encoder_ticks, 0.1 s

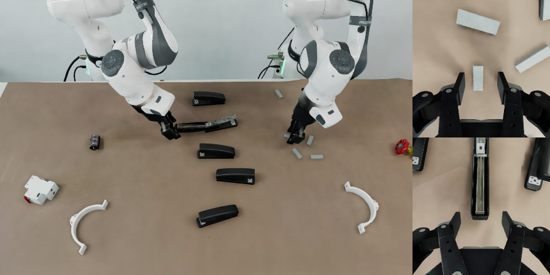R joints 10 2 20 -141 40 145 -106, 398 -106 41, -10 40 -91, 97 24 0, 66. L joints -1 -4 -17 -150 -17 146 -76, 414 283 14, -3 -14 -99, 97 -24 0, 45. Camera 1038 -34 891, -58 3 -81, 3 100 2
2166,2071,2272,440,2503,3701,847,66,2035,2005,1855,346,1850,3705,1178,45

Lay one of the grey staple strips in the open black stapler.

2166,2071,2272,440,2503,3701,847,66,2034,2021,1854,338,1849,3727,1184,45
